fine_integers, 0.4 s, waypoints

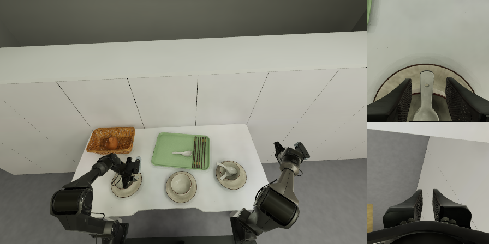R 262 -537 211, 38 -32 -87, 92 23 32, 14. L 253 239 105, 4 -28 -96, -100 -1 -4, 35. Camera -115 -40 987, 65 0 -76, -4 -100 -3
26241,-53707,21087,16836,20064,1,1400,25314,23912,10450,20871,-20800,3373,3547

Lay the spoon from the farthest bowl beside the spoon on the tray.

26220,-53649,21161,16813,20078,1,1318,25468,23866,8761,20813,-20733,3484,3600
